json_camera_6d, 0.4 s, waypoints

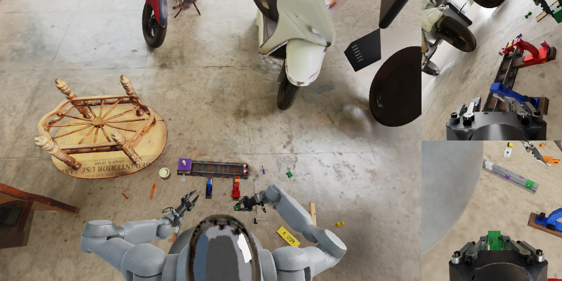R 154 426 1357, -67 47 58, -31 -88 35, 22. L -88 332 1354, 57 -48 67, 34 88 34, 42. Camera 1541, -1 -47 -88
{"right": {"position": [0.154, 0.426, 1.357], "rotation": [-0.675, -0.055, -0.736, -0.312, -0.883, 0.352], "gripper": 0.022}, "left": {"position": [-0.088, 0.332, 1.354], "rotation": [0.748, -0.032, -0.663, 0.341, 0.875, 0.343], "gripper": 0.042}}

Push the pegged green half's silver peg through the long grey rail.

{"right": {"position": [0.112, 0.381, 1.362], "rotation": [-0.597, 0.081, -0.798, -0.505, -0.812, 0.295], "gripper": 0.000}, "left": {"position": [-0.071, 0.328, 1.358], "rotation": [0.704, 0.182, -0.686, 0.237, 0.851, 0.469], "gripper": 0.042}}
